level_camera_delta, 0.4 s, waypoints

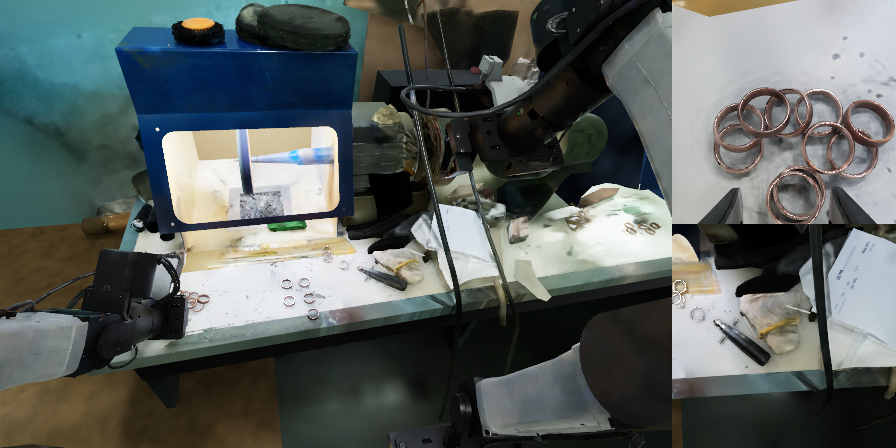R 225 246 402, -9 88 47, 99 1 17, 98. L -256 539 327, -4 78 63, 100 1 4, 36. Camera 569, 5 68 73, 100 -8 0

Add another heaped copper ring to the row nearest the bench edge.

R500500500500500500500 L502509503500501499501
